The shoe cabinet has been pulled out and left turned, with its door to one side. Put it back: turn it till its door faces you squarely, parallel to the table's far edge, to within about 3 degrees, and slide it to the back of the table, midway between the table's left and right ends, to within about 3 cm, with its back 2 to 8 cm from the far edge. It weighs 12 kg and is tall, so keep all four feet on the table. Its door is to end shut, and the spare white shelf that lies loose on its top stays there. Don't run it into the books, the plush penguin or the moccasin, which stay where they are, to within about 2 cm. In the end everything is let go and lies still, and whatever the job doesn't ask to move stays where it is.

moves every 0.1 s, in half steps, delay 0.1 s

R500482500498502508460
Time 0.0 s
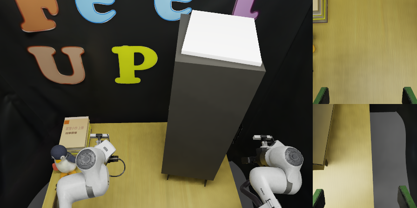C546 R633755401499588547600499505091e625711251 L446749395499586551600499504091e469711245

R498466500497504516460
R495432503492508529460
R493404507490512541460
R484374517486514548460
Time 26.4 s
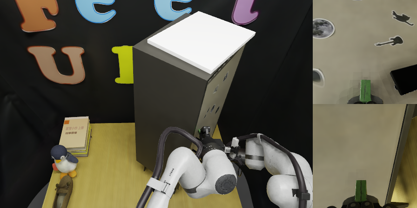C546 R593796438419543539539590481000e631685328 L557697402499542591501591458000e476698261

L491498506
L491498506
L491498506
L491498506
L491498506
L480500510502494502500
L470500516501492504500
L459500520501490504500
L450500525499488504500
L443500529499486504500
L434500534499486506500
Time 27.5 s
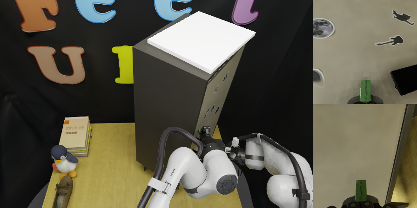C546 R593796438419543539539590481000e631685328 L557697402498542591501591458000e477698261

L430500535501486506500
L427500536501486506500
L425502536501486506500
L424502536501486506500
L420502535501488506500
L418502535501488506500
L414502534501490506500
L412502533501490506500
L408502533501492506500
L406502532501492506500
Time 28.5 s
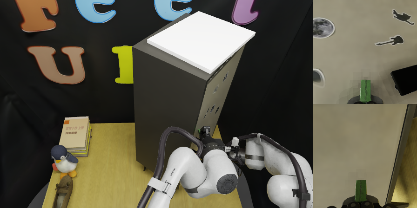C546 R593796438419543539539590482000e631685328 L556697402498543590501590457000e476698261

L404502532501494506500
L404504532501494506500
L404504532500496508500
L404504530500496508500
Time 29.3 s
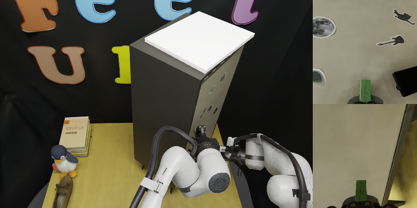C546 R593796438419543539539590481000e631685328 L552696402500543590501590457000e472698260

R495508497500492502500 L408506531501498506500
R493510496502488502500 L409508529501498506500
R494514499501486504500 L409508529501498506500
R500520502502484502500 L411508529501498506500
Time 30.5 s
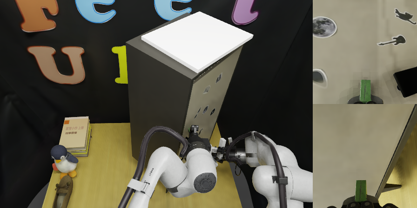C546 R588798435410536522535593488000e622688340 L545696402505543590498590457000e466699258

R501524516506480501500 L413510527
R499524516506480501500 L413510527499500504500
R499524516506480501500 L415510528
R496524518506480501500 L415512528499500504500
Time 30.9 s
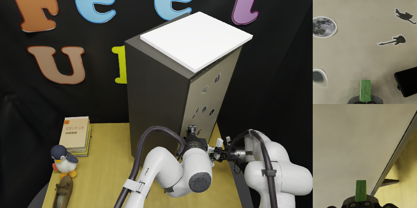C546 R587799435407534515533594492000e617691347 L543696402507543590497591458000e464699257

R496522518506480501500 L415512528
R496522518505480503500 L417512528499500504500
R496520520505480503500 L417512528
R496520520505480503500 L417512526499500504500
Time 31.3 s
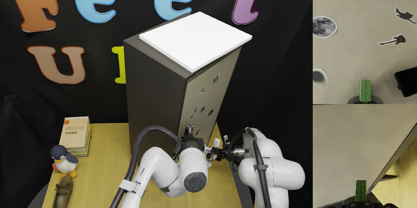C546 R585800436406532508532595495000e614694353 L541696402508542590495591458000e462700257

R496518520505482503500 L419512527499502504500
R496518520506484501500 L419512527
R496516520504488501500 L419512527
R496514520504492501500 L419512527498500502500
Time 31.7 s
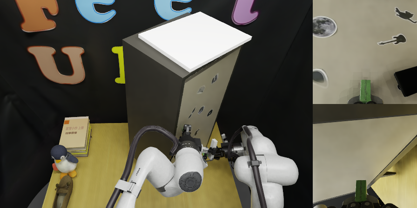C546 R584801438405531503531595497000e612697356 L539696402510542590494591458000e460700257

R496512520504494501500 L421512527498502502500
R496510520504494501500 L421514527
R494510519504496501500 L423514527
R494510521 L425514528500500502500
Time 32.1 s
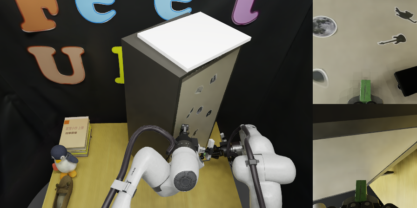C546 R583801439405532502532595498000e612698358 L536696403511543590494590458000e458700256

R494510519 L439512520500502502500
R496510520 L448512516500504500500
R498510520 L457512512
R498510520 L459512512
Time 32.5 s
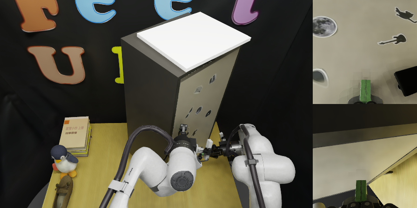C546 R582801439405532501532595499000e611698358 L536696403513542590493591458000e457700256

R498510520 L464512509498502500500
R498510518 L469512504498504500500
R498510520 L473510501
R496510520 L478510498498506498500
R496510520 L480510498498506498500
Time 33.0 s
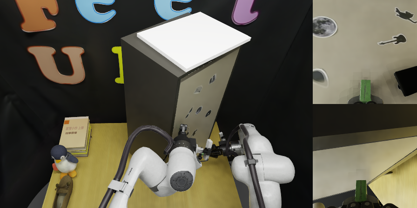C546 R582802440405533501533595499000e611698359 L536696403513542590493591458000e457700256

R497508516 L480510498498506498500
R499506514 L480510498498506498500
R500504512 L480510498498506498500
R500504510 L480510498498506498500
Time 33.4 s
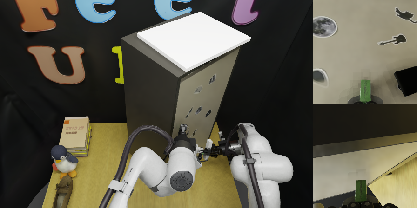C546 R582802441405532501532595499000e610699360 L536696403513542590493591458000e457700256

R499504506 L480510498498506498500
R499502504 L480510498498506498500
L480510498498506498500
L480510498498506498500
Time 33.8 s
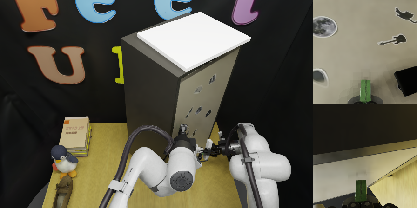C546 R581803442405532501532595499000e610700361 L536696403513542590493591458000e457700256

L480510498498506498500
L480510498498506498500
L480510498498506498500
L480510498498506498500
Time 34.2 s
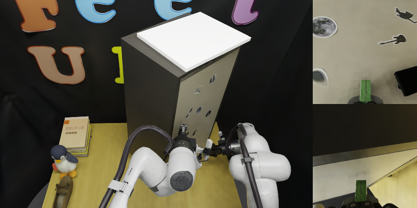C546 R582803442405532501532595500000e610700361 L536696403513542590493591458000e457700256

L480510498498506498500
R495498505 L483506503498506498500
R489498514502498502500 L489504506
R484498519 L482506511498504500500
R484500521 L475508515498502500500
R486504520500500498500 L470508518
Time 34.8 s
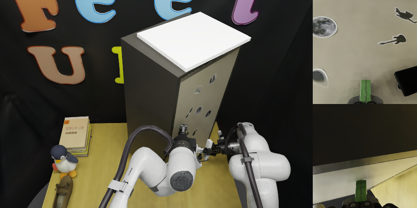C546 R580802444405530501530595501000e610701362 L536696403513542590493591458000e457700256

R485504522 L463510523498500502500
R483502525 L460512525
R480502527 L456512528496498501500
R480502527 L456512528
R478502528 L455512530
R478502530 L453512529
R476502530 L453512531
R475502532 L453512533
R473502533 L451512533
R473502535 L448512535
R470502537 L448512536
R470502539 L445512538
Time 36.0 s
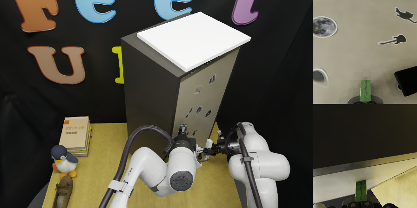C546 R580802444405530500530595501000e609701362 L535695403513542590493591458000e457700256

R470502539 L445512538
R469502541 L447512538
R469504541 L447512538
R469504541 L447514538
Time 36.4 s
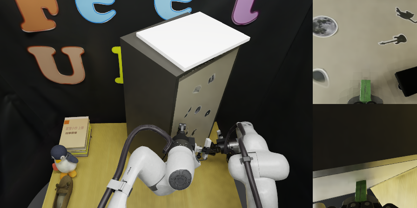C546 R579802444405530500530595502000e609701362 L534695404513542590493591458000e456700257

R469504543 L449514539
R469504543 L449514541
R469504545500506498500 L449514541
R469504545500506498500 L449514541
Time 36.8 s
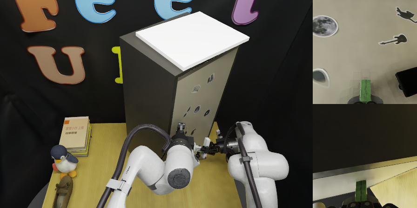C546 R578802445405530499530595502000e609702363 L533695404513542590493591458000e456700257

R468504547500506498500 L449514541
R468504547498506498500 L449514541
R466504546499506496500 L449516541
R466504548499506496500 L449516541
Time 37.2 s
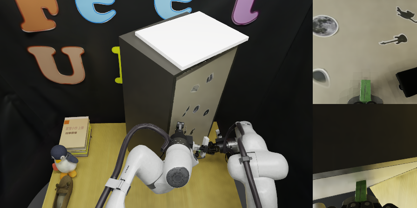C546 R578802445404529499529596502000e609702363 L533695405513543590493590458000e456700257

R466504548499506496500 L451516541
R466504548499506496500 L451516541
R465504550499506496500 L451516541
R465504550499508496500 L451516541
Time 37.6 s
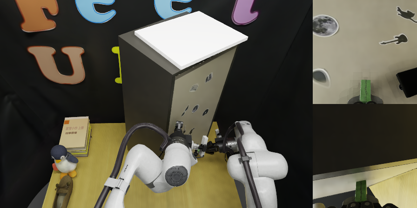C546 R577801446404529499529596503000e608702363 L532695406513543590494590458000e456700257

R465504550499508496500 L451516541
R465504550498508498500 L451516541
R465504552497508495500 L451516541
R465506552497506495500 L451518541
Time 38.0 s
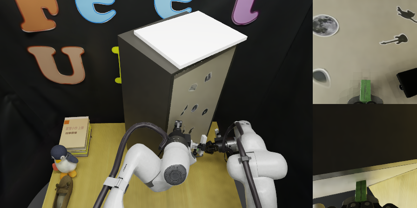C546 R576801446404529500529596503000e608702363 L531695407513543589494590458000e456699258

R465506552497506495500 L451518541
R463506552499506496500 L451518541
R463506552499508496500 L451518541
R463506552497508495500 L451518541
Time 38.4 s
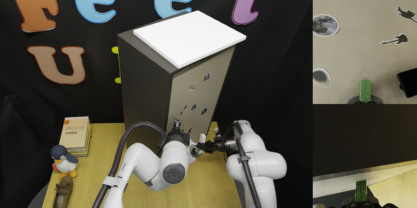C546 R576801447404529499529596503000e608703364 L530695408513543589494590458000e456699258

R463506552497508495500 L451518541
R463506554497508495500 L451518541
R463506554499508496500 L453518542
R463506554499508496500 L453518542
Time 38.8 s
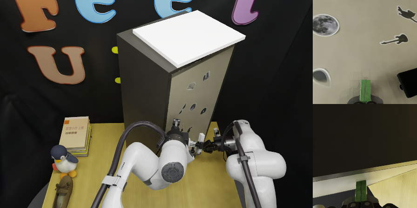C546 R575801448404529499529596503000e608703364 L529695409513543589494590457000e456699258

R463506554499508496500 L453518542
R461506553497508495500 L453518542
R461506553497508495500 L451518541
R461506553497508495500 L451518541
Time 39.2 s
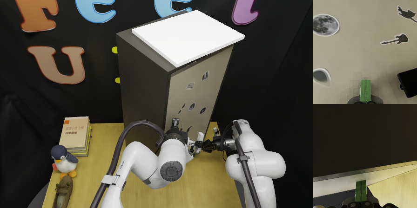C546 R574801449404529499529596503000e607703364 L528695409513543589494590457000e456699259

R461506553499506496500 L453518542
R461506553499506496500 L453520542
R461506553499508496500 L453520542
R461506553497508495500 L453520542
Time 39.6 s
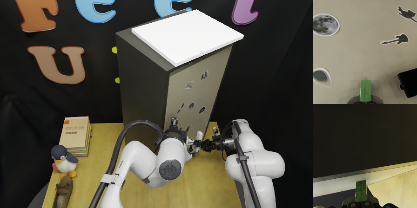C546 R574801450404529499529596503000e607704365 L527695410513543589494590457000e456698259

R459506553497508495500 L453520540
R458506555497508495500 L453520540
R458506555499508496500 L453520542
R458506555499508496500 L453520542
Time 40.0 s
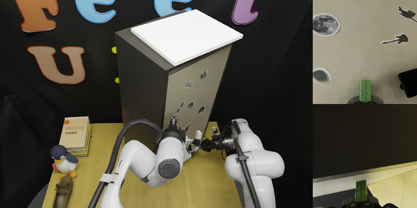C546 R573801450404529499529596503000e607704365 L526694411513543589494590457000e456698259

R458506555499508496500 L453520540
R458506555499508496500 L453520540
R458506555497508495500 L453520540
R456506555497508495500 L453520540
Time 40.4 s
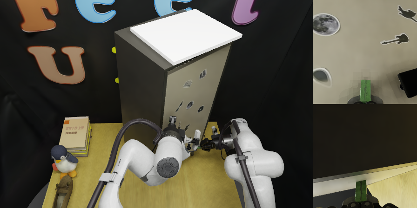C546 R572801451404529499529596503000e607704365 L526694412513543589494590457000e456698260

R456506555497508495500 L453520540
R456506555499508496500 L453520540
R456506555499508496500 L453520540
R456506555499508496500 L453520540
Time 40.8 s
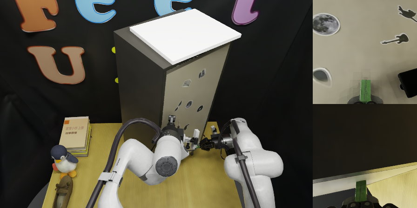C546 R571801452404529499529596503000e606705366 L525694413513543589494590457000e456698260

R456506555499508496500 L453520540
R456506555499508496500 L453520540
R456506555496508497500 L453520540
R454506556496508497500 L453520540
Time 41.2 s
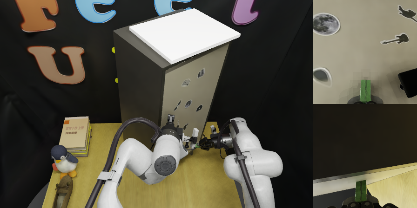C546 R571801453404529499529596503000e606705366 L524694414513543589494590457000e456697260

R454506556497508495500 L453520540
R456508555499508496500 L453520540
R456506555499508496500 L456520538
R462508547499506496500 L463520531500502502500
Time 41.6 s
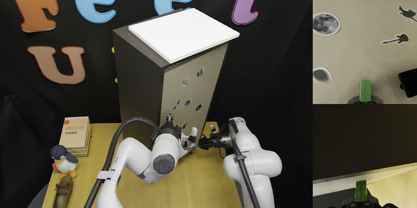C546 R570801454404529499529596503000e606706366 L523694415513543589494590457000e456697261

R467508542497506495500 L470518527
R470508539496506497500 L477516524500504502500
R470508537496506497500 L477516524
R473508533496506497500 L482514521
R478510530495506497500 L488514518502506502500
R480510529495504497500 L493512515502506500500
R480510529495504497500 L493512515502506500500
R480510529497504495500 L493512515502506500500
R480510529497504495500 L493512515502506500500
R480510529497504495500 L493512515502506500500
R480510529497504495500 L493512515502506500500
R480510529497504495500 L493512515502506500500
R480510529497504495500 L493512515502506500500
R480510529497504495500 L493512515502506500500
R480510529497504495500 L493512515502506500500
R480510529497504495500 L493512515502506500500
R480510529497504495500 L493512515502506500500
R480510529497504495500 L493512515502506500500
R480510529497504495500 L493512515502506500500
R477500534498510498500 L480508518500508502500
R471492541500514498500 L467506522500508502500
R468490547500514498500 L463506523498506502500
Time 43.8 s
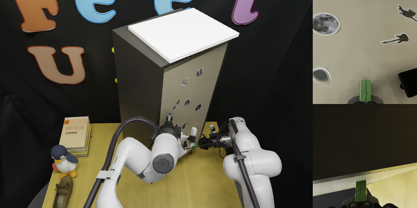C546 R570801454404529499529596502000e606706366 L523694415513543589493590457000e455697261

R465488554502516498500 L458506528
R462488556502516498500 L457506530
R460488559502516498500 L455508530
R460488557500514498500 L457508530
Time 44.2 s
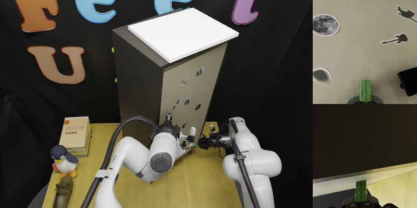C546 R569801455404529500529596502000e606706366 L522694416514544589492590457000e454697262

R460488557500514498500 L457508530
R460488555500512498500 L458508528
R460490557500512498500 L457508530
R460490557501512496500 L457508530
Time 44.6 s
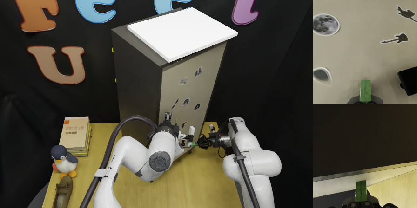C546 R569801456404528501528596503000e605706366 L521694416515543589492590457000e454697262

R460490557501512496500 L457508532
R458490557501512496500 L457508532
R458490557499512496500 L457508532
R458490559499512496500 L457510532
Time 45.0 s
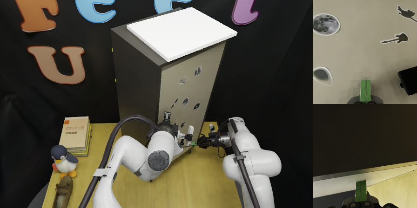C546 R568801456404528502528596503000e605706366 L520694417515543589492590457000e454696262

R458490559499512496500 L455510534
R456490558499512496500 L455510534
R456492558501512496500 L455510534498502502500
R456492556501512496500 L453510533
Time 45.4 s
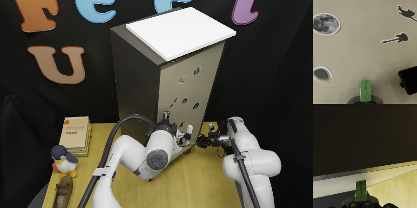C546 R567801457404528503528596502000e605706366 L519694418515543589492590457000e453696263

R454492556501512496500 L453510533498504502500
R457492553499512496500 L451510533
R458492549499512496500 L451512533498504502500
R464496536497510495500 L449512533
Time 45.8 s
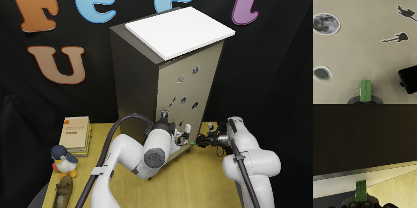C546 R566801458404528504528596502000e605706366 L517694419516544589491590457000e452696264

R471498525497510495500 L447512532498506502500
R478502510495508495500 L444514534498506502500
R484504497495508495500 L440514535498506502500
R499502485495508495500 L438514535496506501500
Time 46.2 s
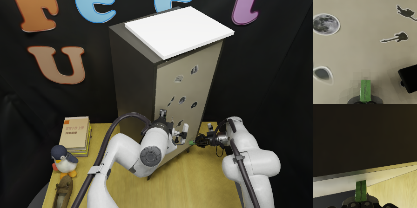C546 R565801458404528504528596502000e605706366 L516694420517544588490590457000e450696264

R515500475495510495500 L438514535496506501500
R539490457493516493500 L438514533496506501500
R558480442494522491500 L440514533496506499500
R550478445496518491500 L445514532
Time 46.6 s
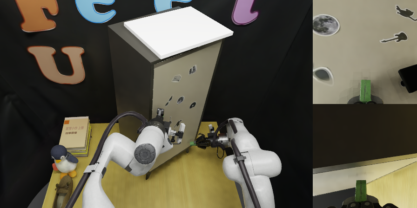C546 R570801456405530510530595498000e607702362 L513694421520545587488589457000e447696265

R553466437496518491500 L447514530
R558460436496520489500 L447516530498504500500
R544468444496516489500 L451516529
R548456444494518491540 L447516530498504500500
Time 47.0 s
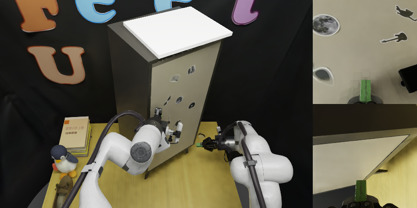C546 R579797451408534518533594496002e612695354 L512693421521545587487589456000e445696266

R552448445492520490540 L443514531498506500500
R540458453491516492540 L443514531
R542450455493518493540 L438514533
R545446458491520492540 L438514533498504500500
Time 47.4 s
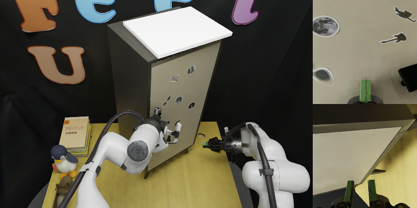C546 R587791448411538526537593492036e620689342 L510693421523546586486589456000e443696267

R540450461492520490540 L438514533498506502500
R534450464491520492540 L441514531498506502500
R519466467493514496540 L443514531498506500500
R506482469494508499533 L443514531498506500500
